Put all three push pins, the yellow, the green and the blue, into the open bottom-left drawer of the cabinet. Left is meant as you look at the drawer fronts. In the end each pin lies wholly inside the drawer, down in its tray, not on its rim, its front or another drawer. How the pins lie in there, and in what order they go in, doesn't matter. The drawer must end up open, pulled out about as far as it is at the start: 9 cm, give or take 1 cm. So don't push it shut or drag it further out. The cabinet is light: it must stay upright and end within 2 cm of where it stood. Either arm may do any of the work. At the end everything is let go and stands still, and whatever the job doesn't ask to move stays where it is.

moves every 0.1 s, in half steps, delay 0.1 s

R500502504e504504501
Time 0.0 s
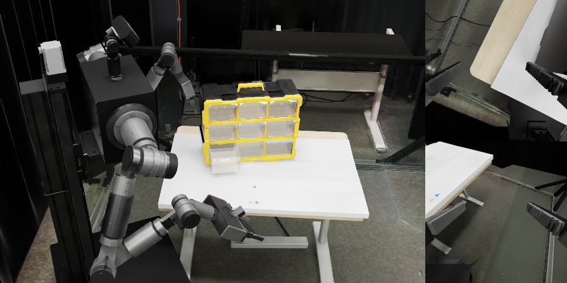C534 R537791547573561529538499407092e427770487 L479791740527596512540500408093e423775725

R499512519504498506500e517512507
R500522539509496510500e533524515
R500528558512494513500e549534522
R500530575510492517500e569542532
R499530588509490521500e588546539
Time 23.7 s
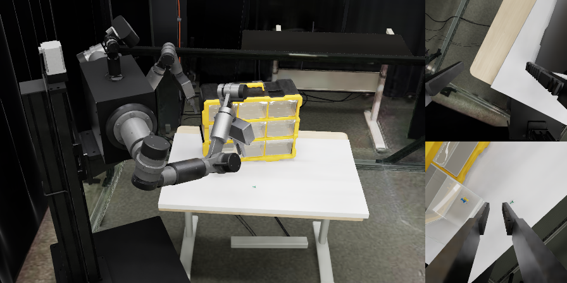C534 R531790648526596511567491426019e504748579 L479791740527596512540500408093e423775725

R541542469503564519500e511494494
R535540467502560516500e511494494
R527534470501554513500e509496493
R524532473500548511500e509494495
R517526479501536509500e508496497
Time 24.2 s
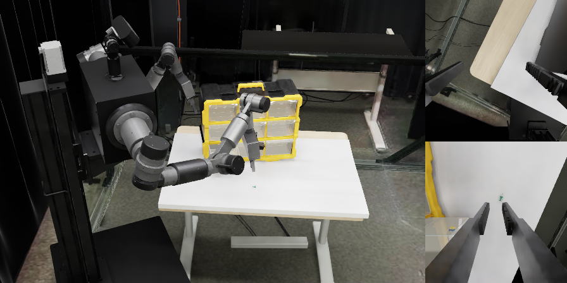C534 R542802640513599502510501400019e507746577 L479791740527596512540500408093e423775725

R511520483499526508500e505496498
R506512490499516504500e503496499
R501502496e501500498
hold
hold
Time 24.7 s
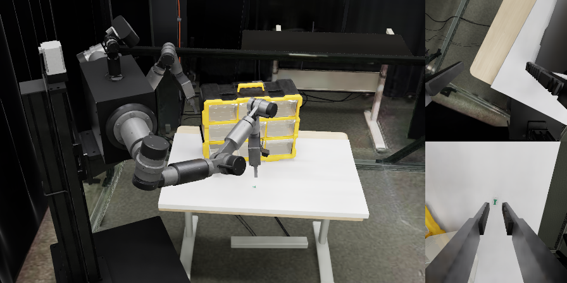C534 R544805637509600500492500400019e508746576 L479791740527596512540500408093e423775725

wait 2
R499512502e498502499
R499532504e494508500
R499536502e492510499
R499518502e496504500
hold
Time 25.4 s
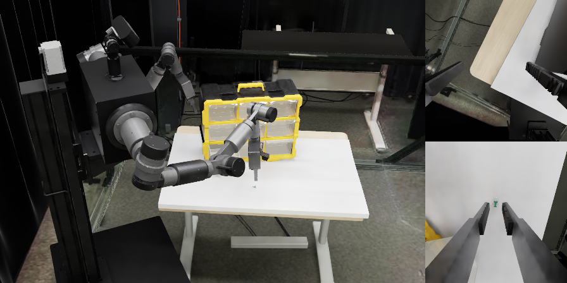C534 R545810637509600500492501400019e507747576 L479791740527596512540500408093e423775725

hold
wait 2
R500510500500500500505
R498522499500500500505
R498526499
R500526500
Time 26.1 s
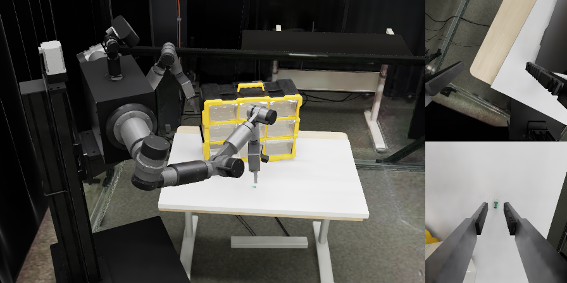C534 R545814637509600500492501400024e507748576 L479791740527596512540500408093e423775725

R500526500
R499524502
R499520502
R500516500e484506507
R500512500e484506507
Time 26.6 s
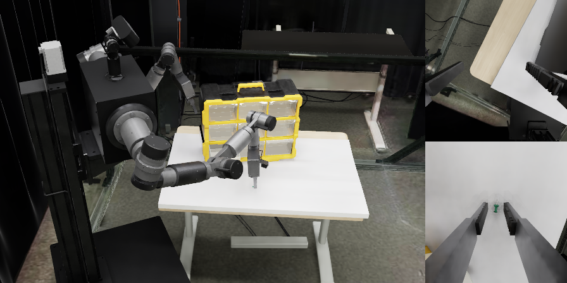C534 R545820637509600500492500400024e505749576 L479791740527596512540500408093e423775725

R498508499
R498504499501500503476
R500502500501500503476
R500500500500500500486
R500500500500500500493
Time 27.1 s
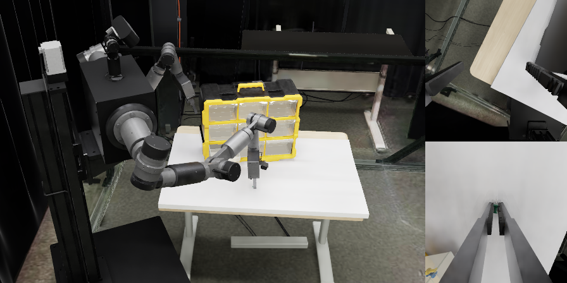C534 R544821637508600500492501400007e504750577 L479791740527596512540500408093e423775725

R500500500500500500493
R500500500500500500493
R500492500
R500484500
R500478500
R500476500
R500476500
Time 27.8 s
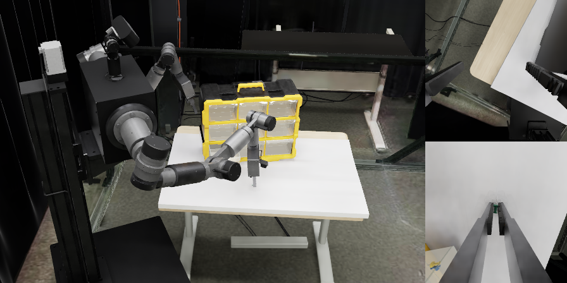C534 R544818637508600500492500400007e504750577 L479791740527596512540500408093e423775725

R500476500e492496510
R500476500e490496509
R502474501
R499476502
R500476500
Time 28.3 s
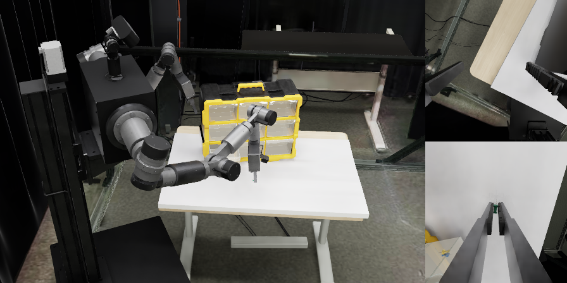C534 R544812636508600499492500400007e504748578 L479791740527596512540500408093e423775725

R500486500
hold
hold
hold
R500496504501496498493e500500500
R499482513502484494493e499500502
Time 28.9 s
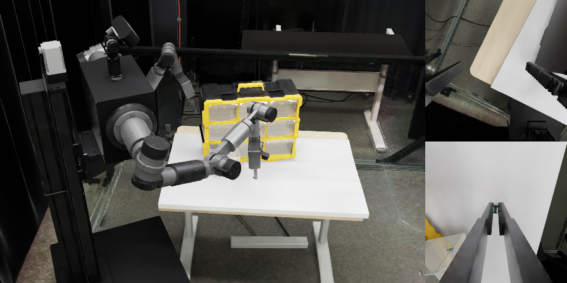C534 R544809637508600500492500400007e504748578 L479791740527596512540500408093e423775725

R496466522502470490493e497500501
R487452532502456486493e499500504
R478442539502444484493e499500504
R467436545501434481493e497500503
R454436544499426476493e497500503
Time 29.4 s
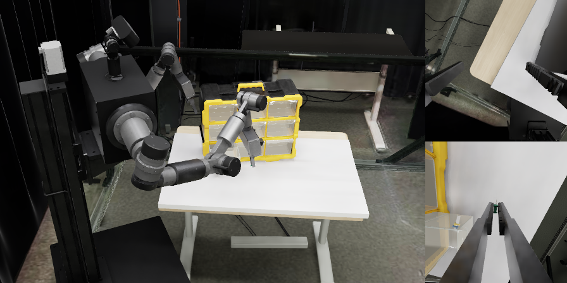C534 R542799643517598506525501403007e504748579 L479791740527596512540500408093e423775725

R443438540495420474493e497502501
R433444533491420473493e499500504
R425454526490422472493e499500504
R426464518487426473493e499500504
R432474509486434477493e499498504
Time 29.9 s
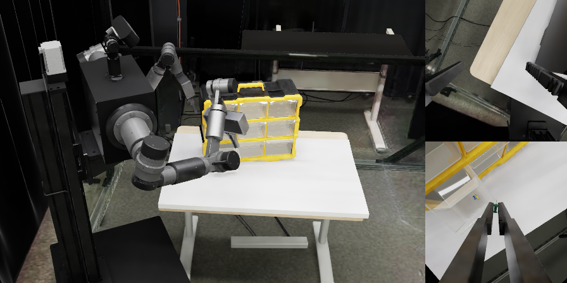C534 R524783654532592520586480453007e503748580 L479791740527596512540500408093e423775725

R440482504487444480493e499498502
R455490499491458484493e500500500
R475494498495476491493e500502500
R491498501497492497493e499500502
hold
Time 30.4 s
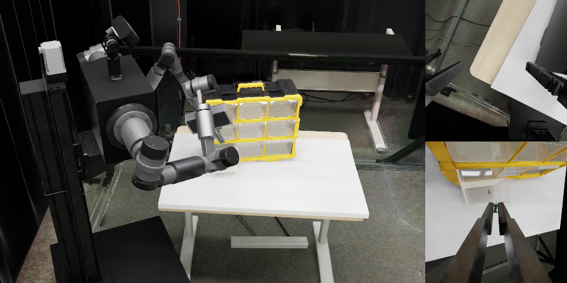C534 R512779654537589526593464491007e503748580 L479791740527596512540500408093e423775725

hold
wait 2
R502512505e499506497
R508546523501500503493e491516494
R516584536e484528491
R520612541e477536488
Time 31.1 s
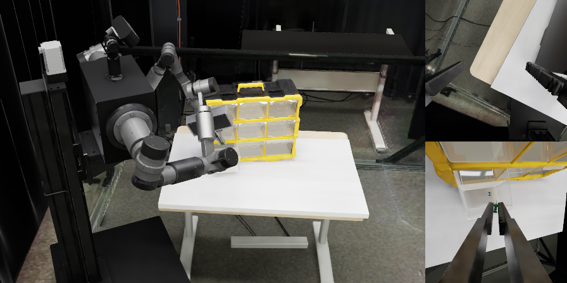C534 R512783657536589527593465491007e502749580 L479791740527596512540500408093e423775725

R520618536e474534490
R516606524e478530491
R509566510499500497493e485518494
R504526501e494506498
R499504502
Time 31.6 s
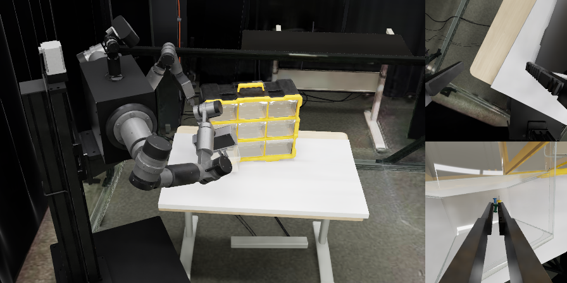C534 R518810664537589525593464492007e497757577 L479791740527596512540500408093e423775725

R499500502
hold
hold
R500498500500500500514
R498498499500500500513
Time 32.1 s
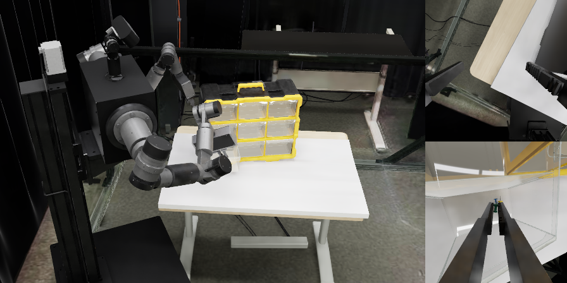C534 R517810664537589526593464492009e496757577 L479791740527596512540500408093e423775725

R498500499500500500508
Re487508499
Re487508499
hold
hold
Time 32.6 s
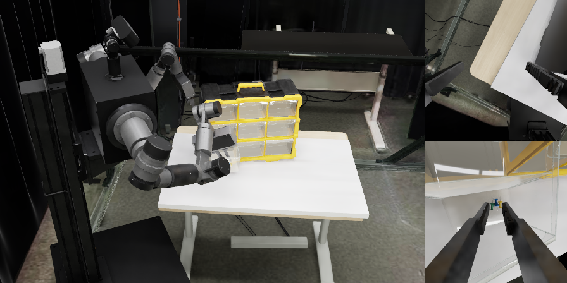C534 R517810664537589526593464491019e495758577 L479791740527596512540500408093e423775725

hold
R497484497e500498500
R486450492501500503500e509488506
R473412483e515476510
R468392472e520468515
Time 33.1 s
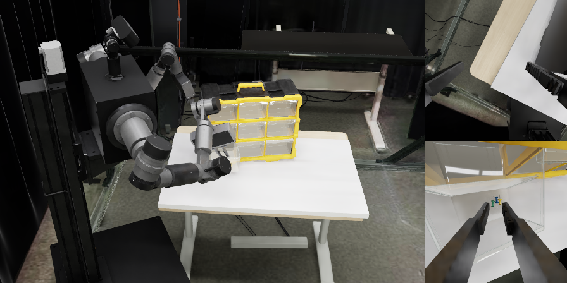C534 R515803663536590526593465492019e496756578 L479791740527596512540500408093e423775725

R467390463e520464515
R473408461e516470513
R483444474e510480508
R493478491e502492505
R499496497
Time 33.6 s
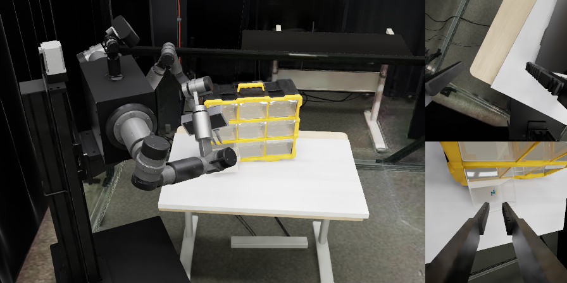C534 R508781655536589526593465491019e501749580 L479791740527596512540500408093e423775725

hold
hold
hold
hold
hold
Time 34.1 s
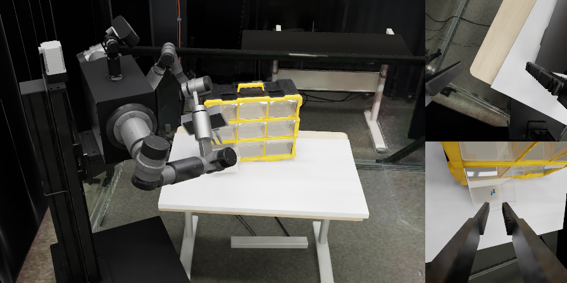C534 R508781655536589526593465491019e501749581 L479791740527596512540500408093e423775725

hold
hold
hold
hold
hold
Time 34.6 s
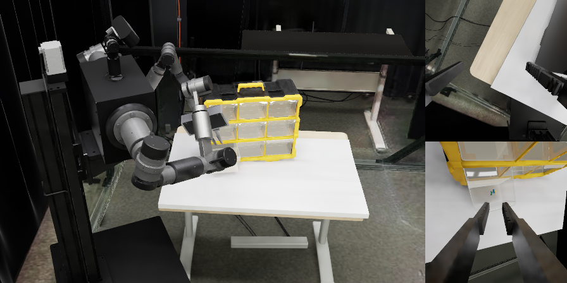C534 R508781655536589526593465491019e501749581 L479791740527596512540500408093e423775725

hold
hold
hold
hold
hold
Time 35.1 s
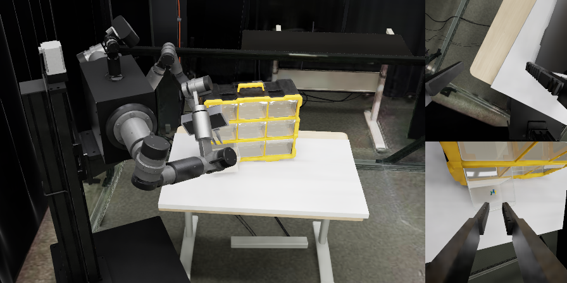C534 R508781655536589526593465491019e501749581 L479791740527596512540500408093e423775725

done
